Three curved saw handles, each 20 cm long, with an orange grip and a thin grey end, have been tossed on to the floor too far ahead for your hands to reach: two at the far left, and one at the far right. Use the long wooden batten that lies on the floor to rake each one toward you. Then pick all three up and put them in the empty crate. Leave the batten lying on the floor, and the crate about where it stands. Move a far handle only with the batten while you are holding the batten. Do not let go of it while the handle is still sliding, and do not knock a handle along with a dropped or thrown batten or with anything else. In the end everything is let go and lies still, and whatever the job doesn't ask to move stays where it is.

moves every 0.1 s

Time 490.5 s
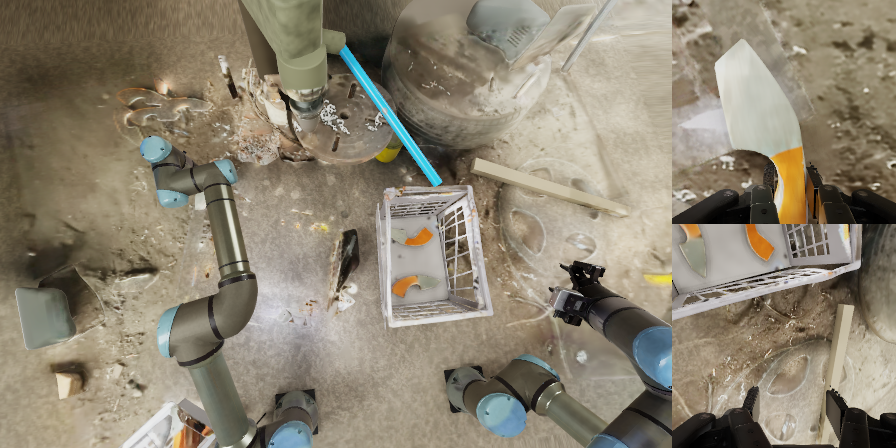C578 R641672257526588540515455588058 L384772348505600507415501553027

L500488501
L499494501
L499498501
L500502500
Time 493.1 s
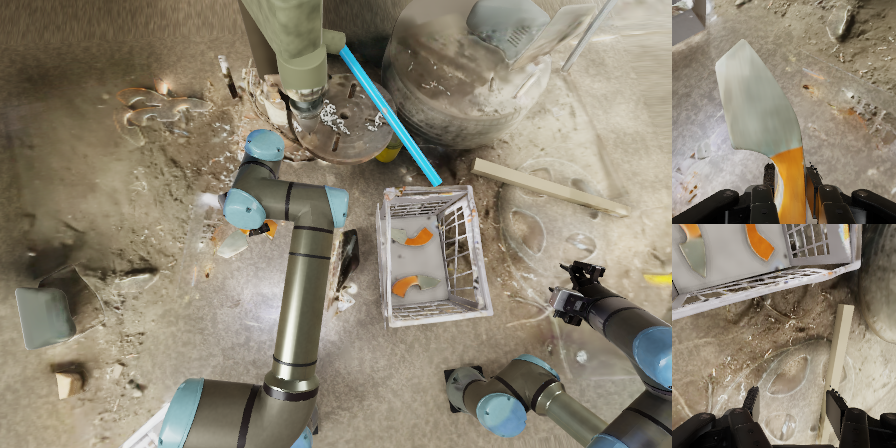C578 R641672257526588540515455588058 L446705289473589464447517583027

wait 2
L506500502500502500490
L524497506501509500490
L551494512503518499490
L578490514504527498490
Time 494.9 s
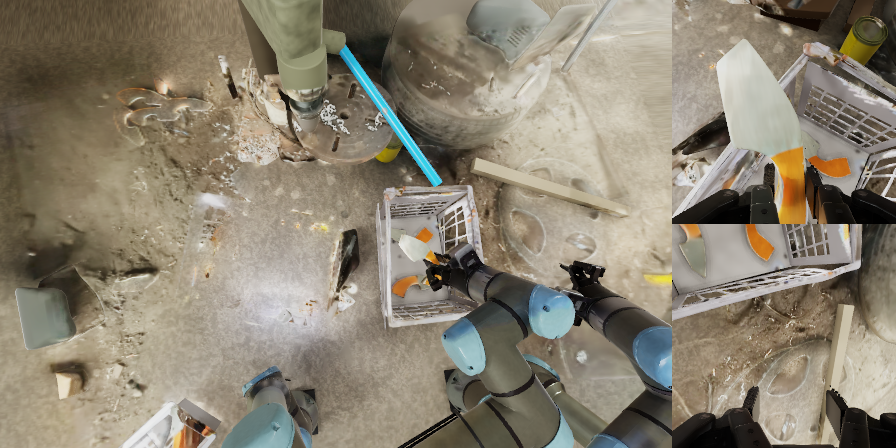C578 R641672257526588540515455588058 L568686269480592535582496558027

L504499497
hold
hold
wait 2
L504510502499497499490
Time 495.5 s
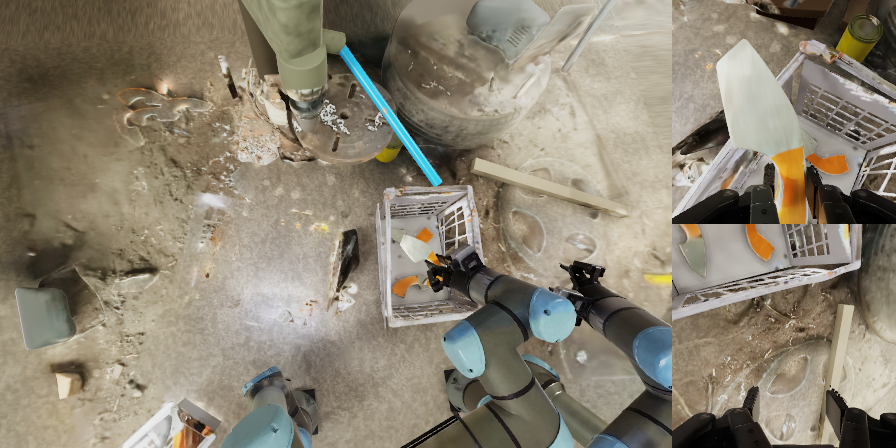C578 R641672257526588540515455588058 L569686268480592535582496557027

L515537507496490495490
L528575515492480490490
L536611520488471486490
L537634521486465484490
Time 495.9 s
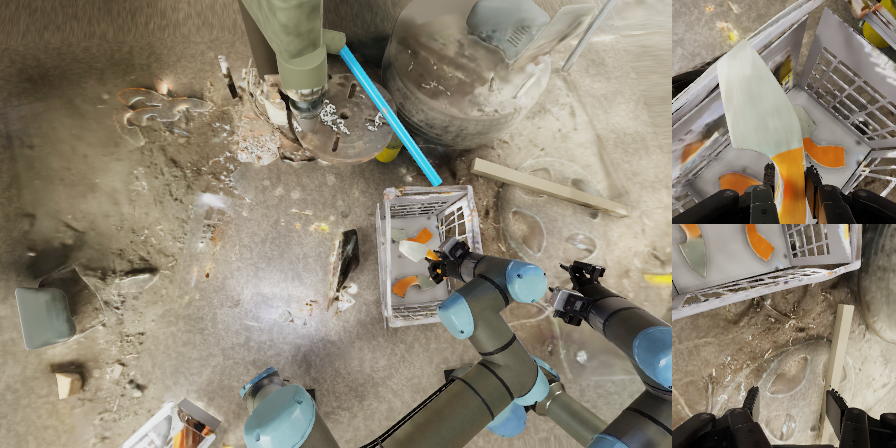C578 R641672257526588540515455588058 L579715274486597521564493577027

L531645518484462484490
L522642513483462486490
L512627508484465488490
L505601503487471491490
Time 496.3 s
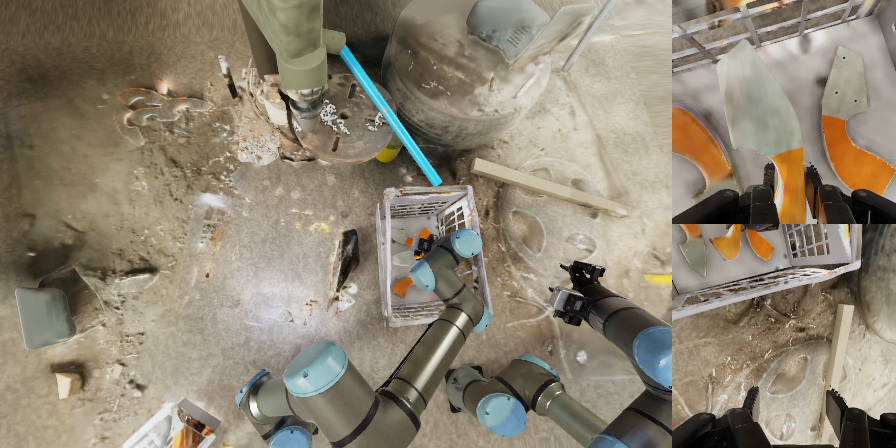C578 R641672257526588540515455588058 L587763278500600497522503598027

L501565501491481494490
L499530500496492498490
L499509500
L499502499
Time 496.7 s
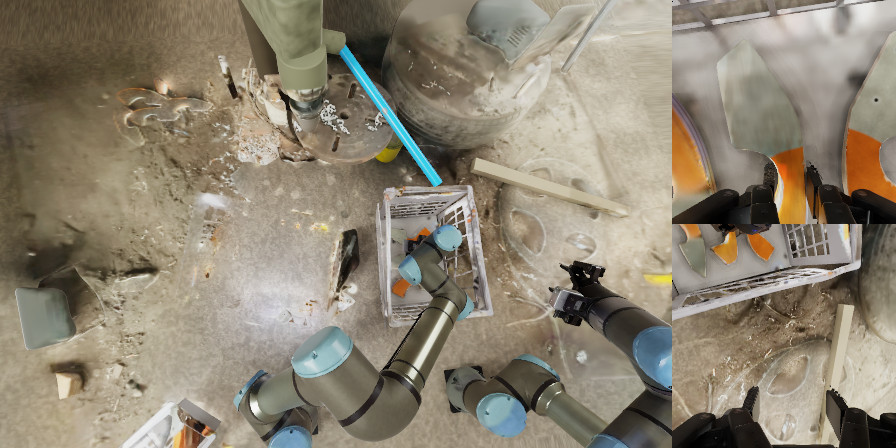C578 R641672257526588540515455588058 L587775278503600492511507599027

hold
hold
L499500500500500500522
L499500500500500500522
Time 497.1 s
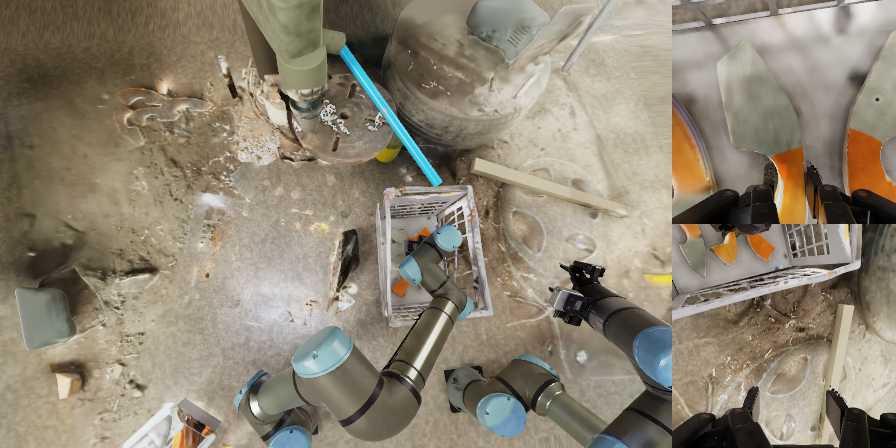C578 R641672257526588540515455588058 L587775278503600492511507599030

L500500500500500500522
L500500500500500500515
hold
hold
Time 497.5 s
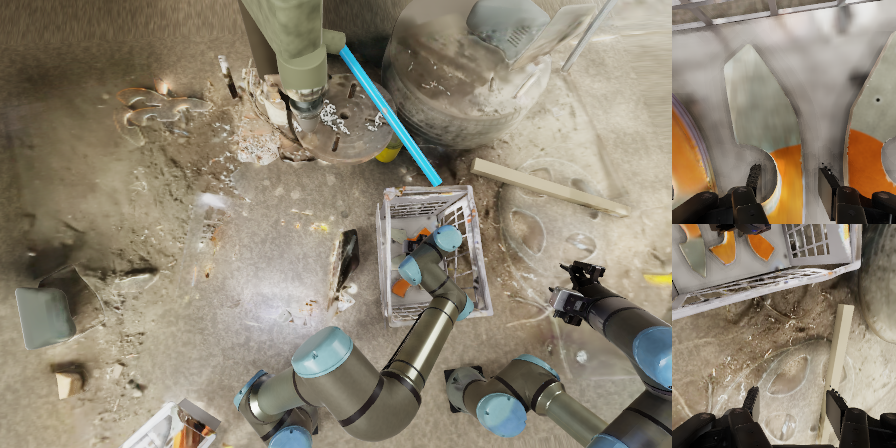C578 R641672257526588540515455588058 L587775278503600492511507599048

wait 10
L497489502
L488461504501499501500
L475423507503498502500
L460390506504496503500
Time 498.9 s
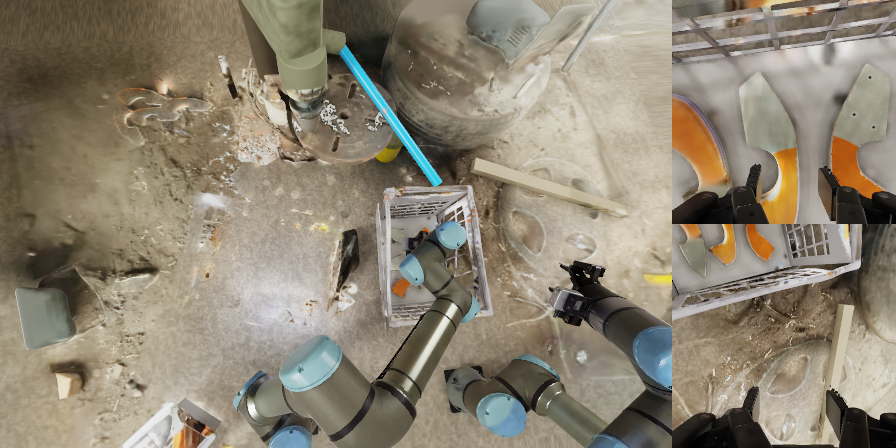C578 R641672257526588540515455588058 L581758279501600494509506599048

L446373500505496503500
L436369492505496503500
L434380484505497503500
L442404482504497503500
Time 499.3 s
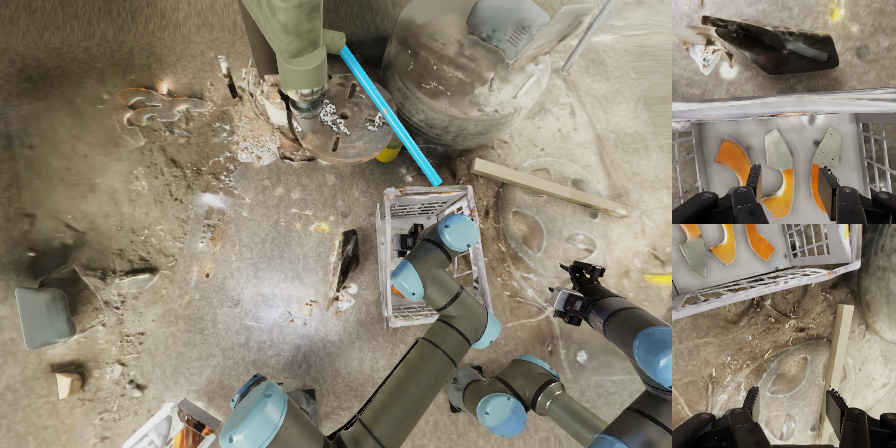C578 R641672257526588540515455588058 L559713275497600500504500600048

L460438485502498502500
L481472493
L495493498
hold
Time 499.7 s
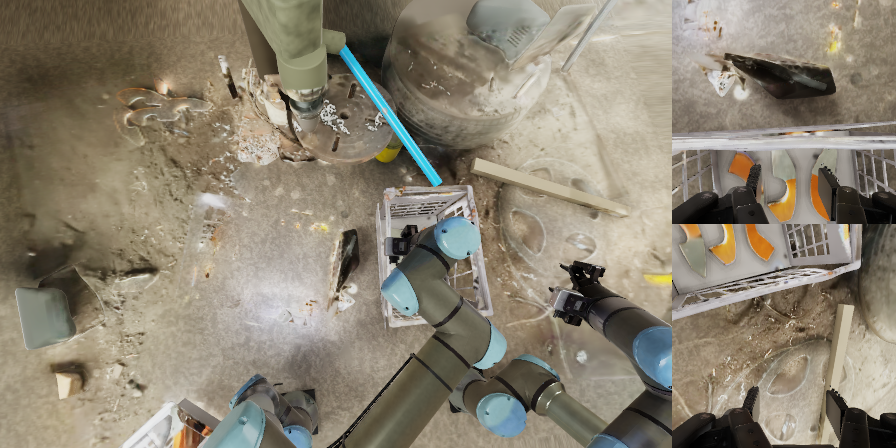C578 R641672257526588540515455588058 L552702273496600501503499600048

hold
hold
hold
hold
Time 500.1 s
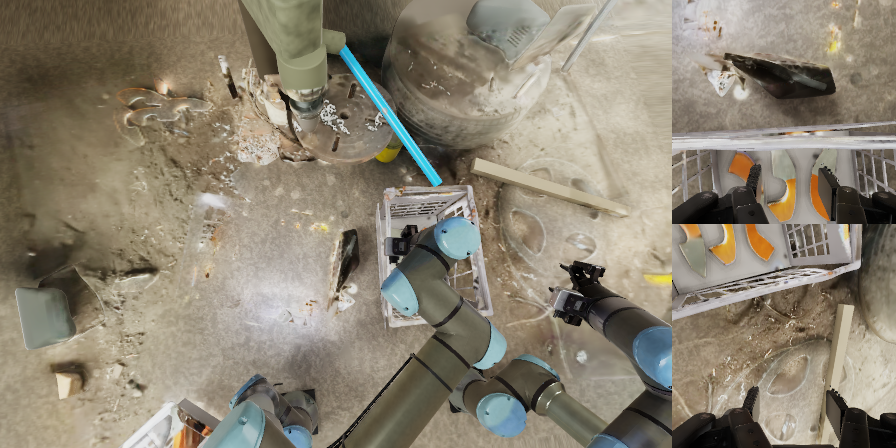C578 R641672257526588540515455588058 L552702273496600501503499600048

hold
hold
hold
hold
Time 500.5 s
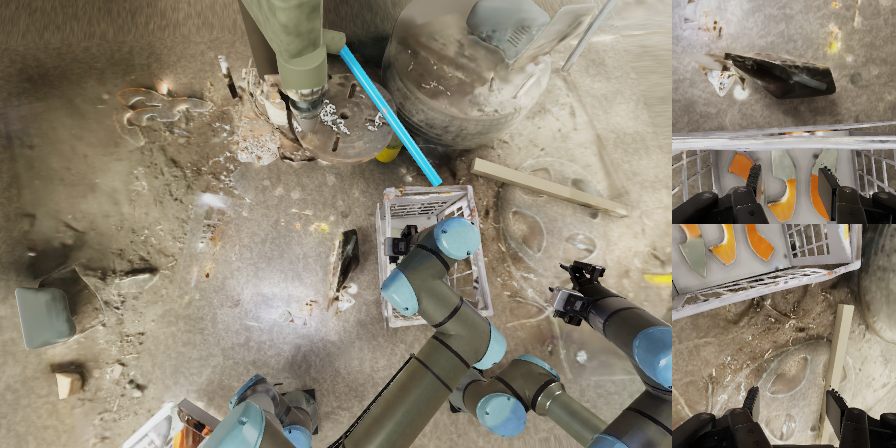C578 R641672257526588540515455588058 L552702273496600501503499600048

hold
hold
hold
hold
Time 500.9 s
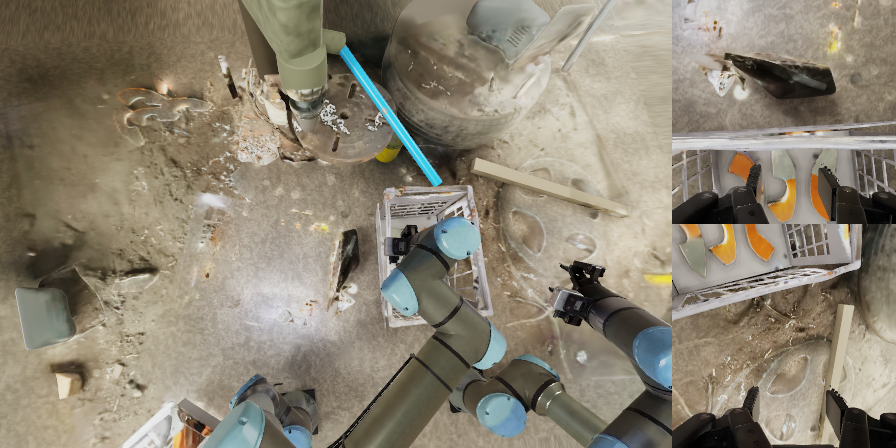C578 R641672257526588540515455588058 L552702273496600501503499600048

done
